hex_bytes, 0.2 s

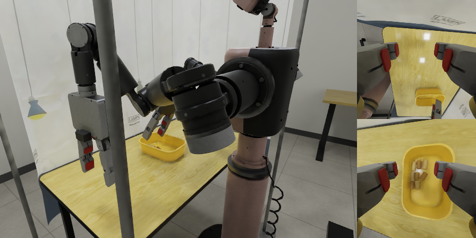R -133 464 1018, -45 89 5, 55 23 80, 106. L -254 400 574, -1 100 2, -80 -2 60, 104. Camera 561, 0 34 94, 100 0 0

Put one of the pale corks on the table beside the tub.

83985D85A7DA82380854D800800800800800800000
